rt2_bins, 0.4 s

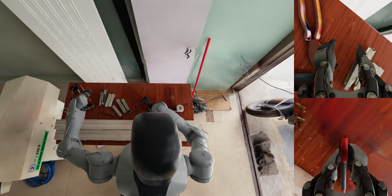R 422 1 24, 30 29 -91, 69 -73 0, 13. L 551 538 104, 68 12 -73, 47 -82 31, 36. Camera 70 7 1237, 35 2 -94, 0 -100 -2

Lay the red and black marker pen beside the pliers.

0 146 142 169 170 145 112 255 119 64 141 70 109 111 180
